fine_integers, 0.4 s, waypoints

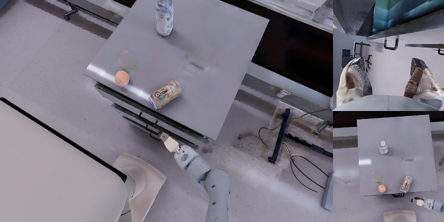R 289 -83 -93, 29 90 -33, 13 -38 -91, 74. Camera 192 -141 657, 25 14 -96, 50 -87 0
28906,-8299,-9308,-19287,607,-3763,7426

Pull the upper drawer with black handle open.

30111,-2366,-14136,-17541,2295,-1892,6860
